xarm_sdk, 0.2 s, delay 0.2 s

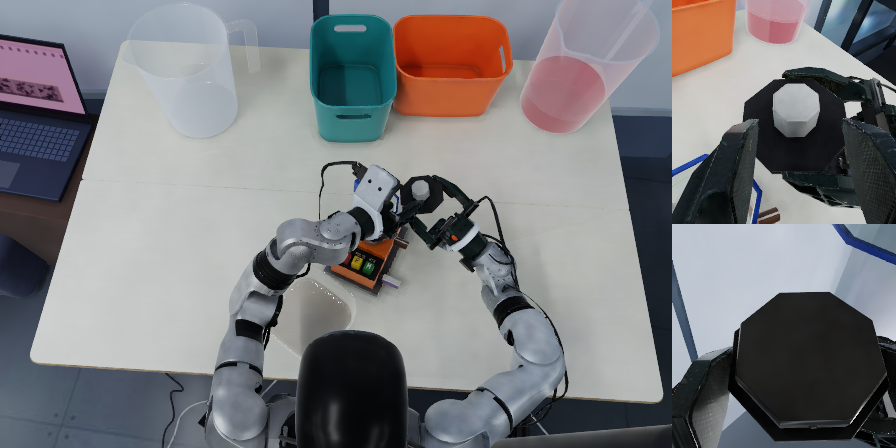R 385 -117 227, 59 74 31, -74 65 -17, 71. L 366 -86 260, 63 -70 -34, -69 -70 18, 42. Camera -16 21 990, 41 1 -91, 5 -100 1
right.set_servo_cartesian([384.9, -116.6, 226.7, -28.3, 69.3, 21.6])
right.set_gripper_position(732)
left.set_servo_cartesian([365.6, -86.3, 260.2, 151.6, -67.5, -17.7])
left.set_gripper_position(431)

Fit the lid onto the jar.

right.set_servo_cartesian([387.8, -117.3, 232.5, -28.4, 68.4, 21.0])
right.set_gripper_position(550)
left.set_servo_cartesian([365.6, -86.3, 260.1, 151.5, -67.5, -17.7])
left.set_gripper_position(445)
